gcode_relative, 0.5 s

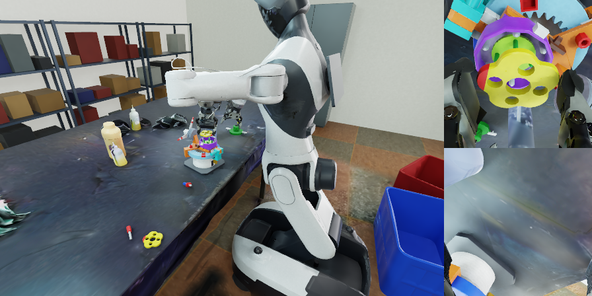R 392 -193 117, 29 6 -95, -78 -56 -28, 120. L 340 137 210, 3 0 -100, 87 50 2, 67. Camera -279 985 684, 46 -75 -47, -85 -53 0

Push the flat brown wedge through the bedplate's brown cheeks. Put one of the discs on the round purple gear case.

T1 G91 G1 X1.2 Y-26.7 Z-11.7 A-4.5 B-1.3 C3.7 S120.2
T2 G91 G1 X1.0 Y-10.5 Z-12.2 A0.0 B0.0 C5.9 S26.3
